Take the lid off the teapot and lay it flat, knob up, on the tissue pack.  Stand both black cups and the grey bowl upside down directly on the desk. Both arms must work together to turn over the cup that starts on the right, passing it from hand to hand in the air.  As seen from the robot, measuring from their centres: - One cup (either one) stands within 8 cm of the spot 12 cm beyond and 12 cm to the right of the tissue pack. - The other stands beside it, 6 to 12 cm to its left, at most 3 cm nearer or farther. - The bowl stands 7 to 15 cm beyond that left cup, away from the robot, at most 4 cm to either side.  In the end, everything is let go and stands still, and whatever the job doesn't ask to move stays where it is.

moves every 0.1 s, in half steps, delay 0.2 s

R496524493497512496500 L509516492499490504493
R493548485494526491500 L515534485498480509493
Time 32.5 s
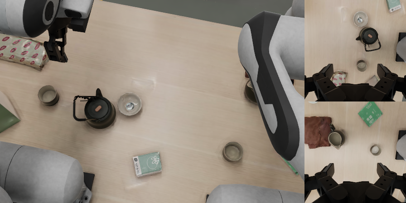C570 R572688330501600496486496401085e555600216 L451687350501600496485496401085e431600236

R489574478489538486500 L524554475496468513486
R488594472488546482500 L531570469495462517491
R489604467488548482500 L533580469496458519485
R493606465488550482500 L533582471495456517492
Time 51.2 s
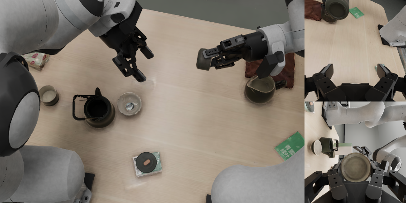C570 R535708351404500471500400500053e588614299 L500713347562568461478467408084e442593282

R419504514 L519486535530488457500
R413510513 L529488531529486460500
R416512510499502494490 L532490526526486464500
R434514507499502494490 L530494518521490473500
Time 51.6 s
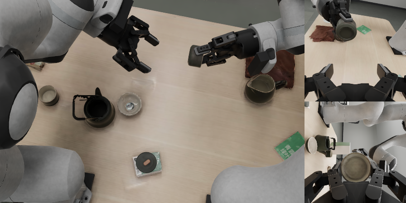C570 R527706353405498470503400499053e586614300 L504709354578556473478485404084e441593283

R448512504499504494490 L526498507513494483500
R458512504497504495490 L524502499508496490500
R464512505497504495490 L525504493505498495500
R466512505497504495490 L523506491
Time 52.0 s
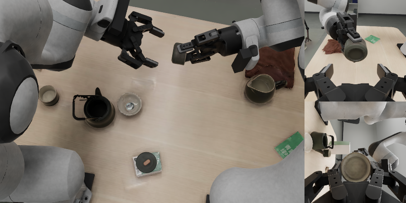C570 R518706354405498469503400499053e583614301 L508707357587546483482497402084e441593285

R472512502499504494490 L518508490
R478512500499504494490 L516510491
R485512499499504494490 L518510490
R489512498499504494490 L521512492
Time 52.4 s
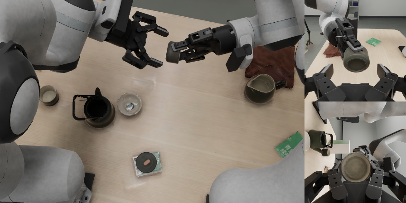C570 R514706355405497469503400500053e582614302 L511707357588544484482498402084e441593285

R491512498499504494490 L521512492
R491512498499504494490 L515514493
R491510498499502494490 L507516496505498505500
R493504497 L504516499505498505500
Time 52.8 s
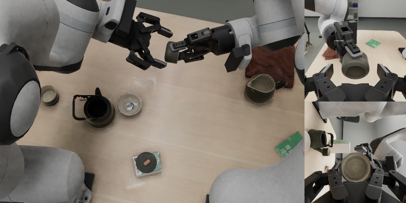C570 R513707355405498470502400500053e581614302 L514706356589543483482498402084e442593285

R496500499 L502516500505498505500
L502516498503498505500
L502516498503498505500
L502516498503498505500
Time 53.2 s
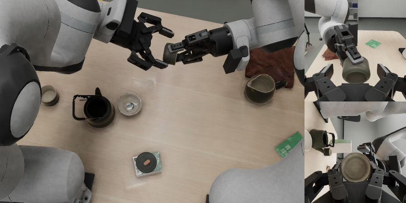C570 R512708355404499471501400500053e581614302 L515706356589543483482499402084e442593285

L502516498503498505500
L502516498503498505500
L502514498
L501510496
L500504498
hold
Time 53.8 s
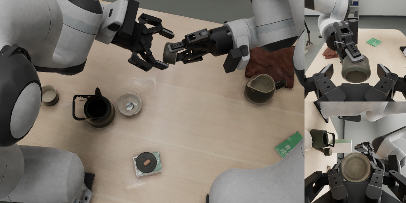C570 R512708355404500471500400500053e581613302 L515708356588545484482499402084e442593285

hold
hold
L498500500502500500460
L498500500502500500460
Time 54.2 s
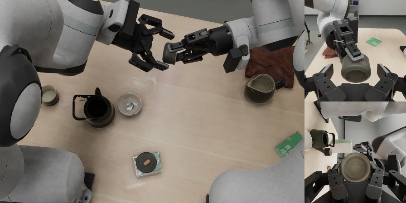C570 R512708355404500471500400500053e580613301 L515708356588545484482499402084e442593285

L498500500502500500460
L498500498500500500460
L498500498500500500460
L498500500500500500460
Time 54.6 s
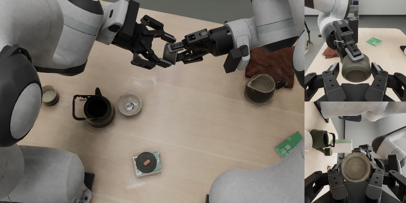C570 R512708355404500471500400500053e580613301 L515708356588545484482500402058e442593285

L498498500500500500460
L498498500500500500460
L498498500500500500460
L498498500
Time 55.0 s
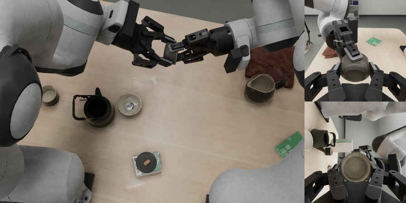C570 R513708355404500471499400500053e581613301 L515708356588545484482500402052e442593285

L498498500
L498498500
L498498500
R498498498500498502533 L500498500
R498498498500498502533 L500498500
R498498498500498502533 L500498500
R500500500500500500524 L500498500
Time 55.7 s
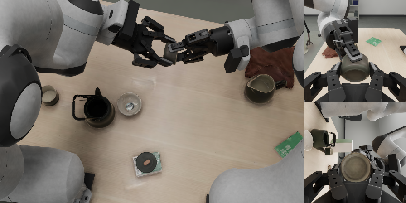C570 R512708355404500471500400500057e580613301 L515708356588545484482500402052e442593285

R507502503500502500515 L500498500
R509502504500502500507 L500498500
R509502506 L500498500
R509502506 L500498500
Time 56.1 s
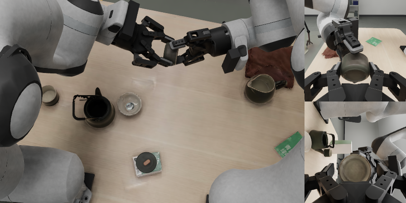C570 R511708354405500470500400500085e580613302 L515708356588545484482500402052e442593285

R509502506 L500498500
R509502506 L500498500
R509502506 L500498500
R509502506 L500498500
R509502504 L500498500
R533502500 L480500502498500502490
R554502495 L460502504497500505490
R577500489506500499500 L466508492489504516490
R594500481512498500500 L480514480479508527490
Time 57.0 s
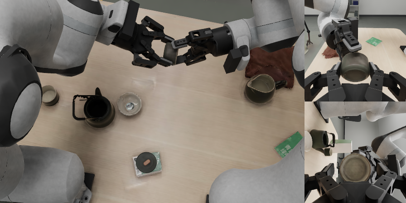C570 R513708355404500471500400501085e581613301 L514708356588546484482500402052e442593285

R578498483512498500500 L494510479480508524490
R572496482526498497500 L511512475478508531490
R566496483538498495500 L521516473472508536490
R566494481549498492500 L528522468470508543490
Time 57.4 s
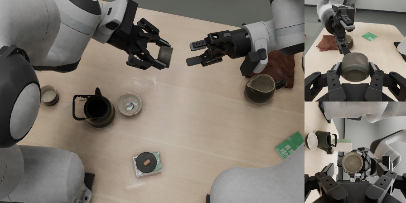C570 R525708354404500474501400497085e584612299 L511710354583552478480491402052e442593284

R569490480553500491500 L532522467469508547490
R573490477555500491500 L532526467469506549490
R573494475555500491500 L531528469469502549490
R572496472555502491500 L529532474469500549490
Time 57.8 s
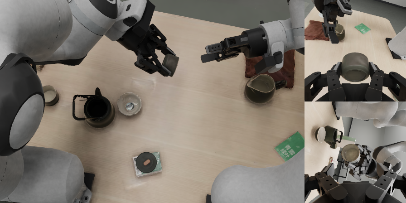C570 R535707354403507476499403475085e585610295 L515712348570563467479473406052e444593284

R570498472555502491500 L529534474469498549490
R570500472555502489500 L530536476469496549490
R568502472555502489500 L532536475471494551490
R568504474557502487500 L532538475474490552490
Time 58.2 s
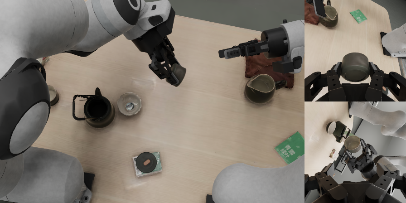C570 R547705353403514482497414449085e586606290 L518715342553573456488456411052e446594285

R568506474557504487500 L532538475476490552490
R568506474557504487500 L531538473478486551490
R568506474555504487500 L529540474480486553490
R568506474555502487500 L528542474484484552490
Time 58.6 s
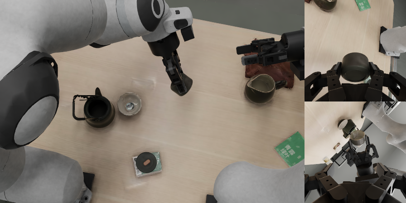C570 R558704352403521490492431428085e586604284 L522719337536578449504444417052e449595290

R567506477555502487500 L527544472486482554490
R567506477555502487500 L525546473490480553490
R567506477555502487500 L525546473494478554490
R567506477555502487500 L523550473498476553490
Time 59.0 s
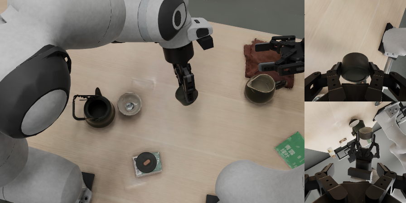C570 R569702351403525500488454412085e586602280 L526723332520582446525442422052e452597295

R567506479555504489500 L523552473504476552490
R565504479553504490500 L521556471508476551490
R562502482551504490500 L518558470512476551490
R540502486535502493500 L518562470516476548490
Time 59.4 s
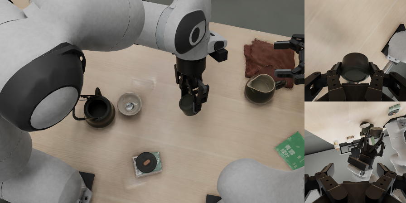C570 R580702349404526511484481403085e588601277 L529729326504585447548452427052e457599298

R519502492521500494500 L517562470520476547490
R503500495509498496500 L515564471523478546490
R493500497505496497500 L515566471525478546490
R493500497 L514572477522482540490
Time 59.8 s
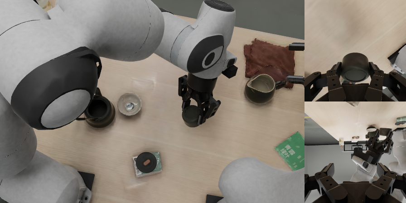C570 R587702347405527518481498402085e589601275 L531736320489588454565471430052e462601300

R493500497 L511574484519484533490
R493500497 L509570492516488527490
R493500497 L505566503510490518490
R493500497 L504556509507494513490
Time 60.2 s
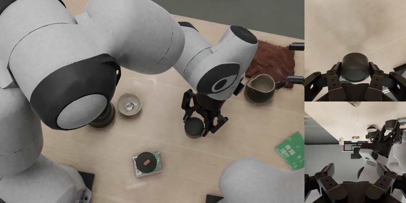C570 R587702347405527518482500402085e589601275 L532744314476589463574492433052e468605301

R495500497 L503548514504496507490
R495502497 L501538516503496505490
R497504496 L501534514
R499504496 L500532512
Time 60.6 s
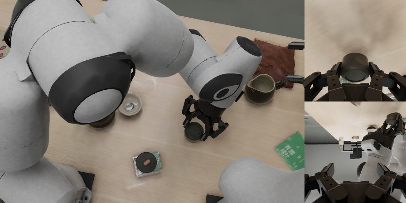C570 R586702348405527517482500402085e589601275 L533750313472589464576498435052e473608304

R499504496 L502534510
R499504496 L502534510
R499504496 L502532510
R499504496 L502528510
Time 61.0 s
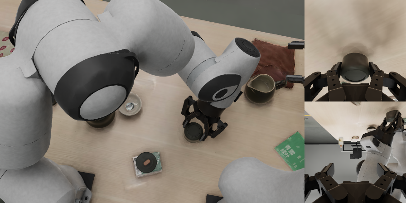C570 R586702348405527517483501402085e589601275 L533753313472589464577498436052e474610306

R499504496 L502522510
R499504496 L500518510e517512503
R499504496 L500516510
R499504496 L500516508
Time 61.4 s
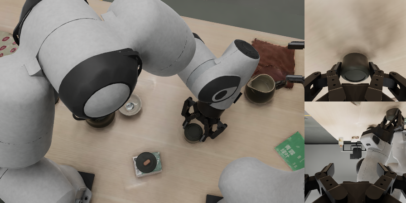C570 R586702348405527517483501402085e589601275 L533754313472589464577498436052e475611307

R500504498 L501514506
L501512506
L501512506
L502512508
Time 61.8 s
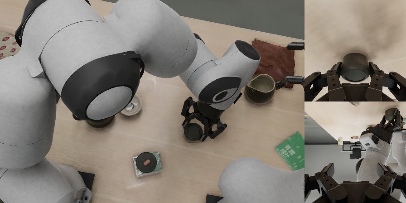C570 R586702347405527516483500401085e589601275 L533755314471589465576499435052e476611306

L501512506
L501512506
L501512506
L501512506
L501512506
L501512504
L501510504
L500508502
L500504502
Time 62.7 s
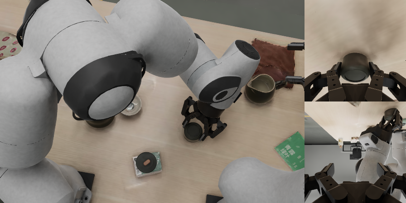C570 R586702347405528517483500401085e589601275 L533756314471589465577499436052e476611306

L500504502
L500504502
L500504502
L500504502
L500504500
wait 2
L500504500500502500533
L500504500500502500533
L500504500500502500533
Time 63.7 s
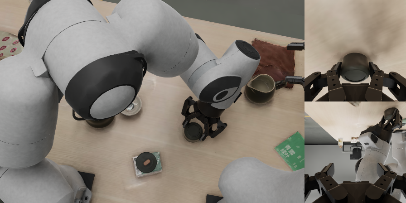C570 R586702347405528517483500401085e589601275 L533756315471589465577500436052e476612307

L498502502500502500526
L498502502502502500517
L498500502502500500508
hold
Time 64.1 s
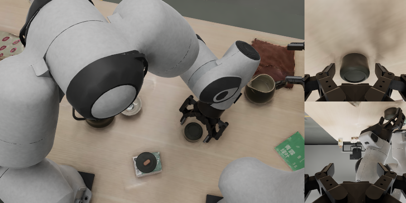C570 R586702347405528517483500401085e589601275 L533757314471589464577500436081e477612307

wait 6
L498476500
L498452500
L487416507500504500500
L476384511
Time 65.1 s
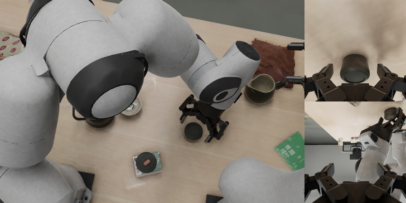C570 R586702347405528517483500401085e589601275 L533756315471589465577500436085e476611306

L445364523500508500500
L421358534499512496500
L403392537499512496500
L393428535497512496500
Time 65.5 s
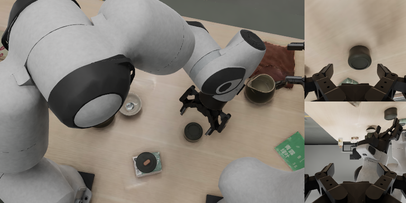C570 R586702347405528517483500401085e589601275 L532744319470590468575502434085e471606302

L390460532495510497500
L412480519496510499500
L417490523496510499500
L418492528498512498500
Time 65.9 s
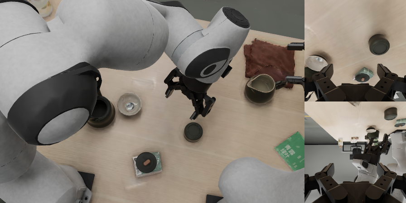C570 R586702347405528517483500401085e589601275 L519734327471591471573501431085e461599295

L411494536499512496500
L426492529499510496500
L427506531501510494500
L432516528501510496500
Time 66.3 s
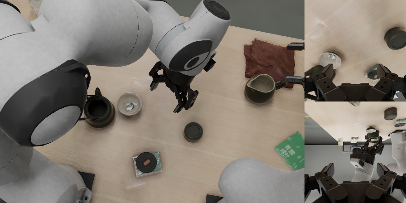C570 R586702347405528517483500401085e589601275 L508734332469591471570501429085e458598293

L434524525501510496500
L439524522499510496500
L454518515499508496500
L465518511499508496500
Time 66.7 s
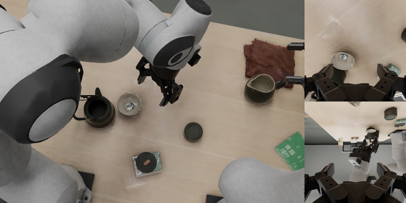C570 R586702347405528517483500401085e589601275 L499737337469591473568501427085e456597294

L475520507499508496500
L478522504497508496500
L480522504497506496500
L481522506498506498500
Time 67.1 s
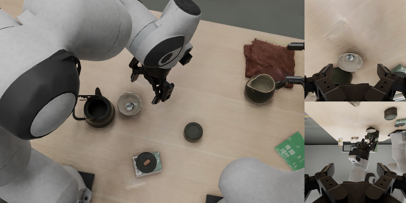C570 R586702347405528517483500401085e589601275 L495739340470592475567502426085e455597294

L483522505498506498500
L483522505498506498500
L483520505495504497500
L486516503495504497500
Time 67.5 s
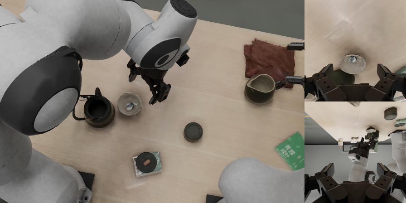C570 R586702347405528517483500401085e589601275 L493742341469592476566502425085e455598296

L488510502
L492506500
L494504499
L494504499
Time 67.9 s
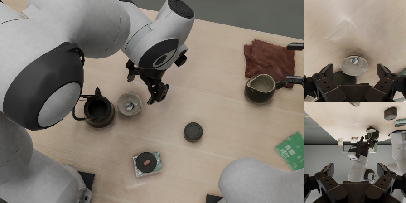C570 R586702347405528517483500401085e589601275 L492744341470592475566501424085e455598297

L494504499
L494504499
L495504497
L497502496
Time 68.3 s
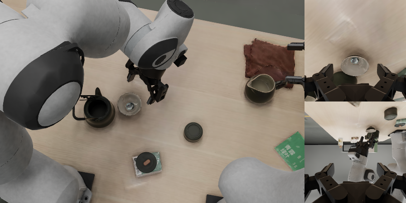C570 R586702347405528517483500401085e589601275 L492744341470592475565501424085e455598297

hold
L504500497
L504498497
L504498497
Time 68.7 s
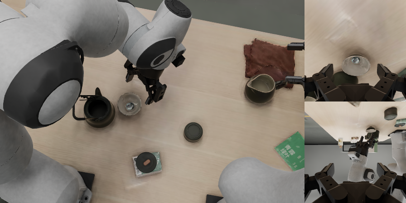C570 R586702347405528517483500401085e589601275 L491744341470592475564500423085e455598298

L504498497
L504498497
L504498497
L504498497
L504498497
L504498497
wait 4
L497516496
L495534495
L490550490
L483560485
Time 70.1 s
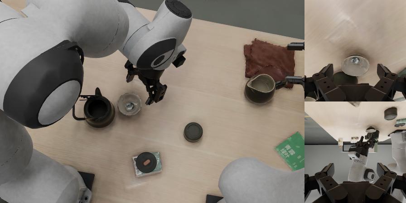C570 R586702347405528517483500401085e589601275 L491745341470592475564500423085e455599298

L484550489
L477538488
L473526489
L471518489
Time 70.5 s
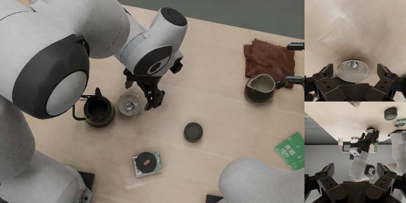C570 R586702347405528517483500401085e589601275 L490751338472592473564498423085e457600301

L476512494
L476508494505500503500
L477506496505500503500
L476504494505500503500
